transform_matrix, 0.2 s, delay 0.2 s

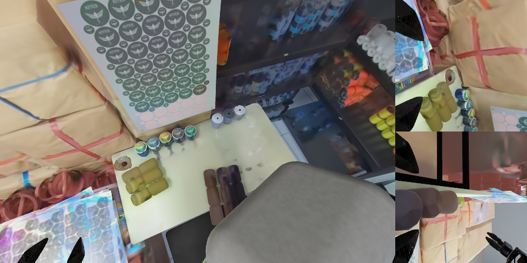R 132 -67 23, 56 83 -1, 1 1 100, 92. L 276 443 229, 77 -31 -56, -38 -92 -2, 92. Camera 161 70 866, 39 -17 -91, -40 -92 0
right matrix: -0.826 0.006 0.564 0.132 0.564 0.006 0.826 -0.067 0.001 1.000 -0.008 0.023; gripper: 0.092
left matrix: 0.510 -0.381 0.771 0.276 -0.225 -0.925 -0.307 0.443 0.830 -0.017 -0.558 0.229; gripper: 0.092

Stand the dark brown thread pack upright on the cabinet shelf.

right matrix: -0.826 0.003 0.564 0.139 0.564 -0.002 0.826 -0.058 0.003 1.000 0.000 0.024; gripper: 0.046
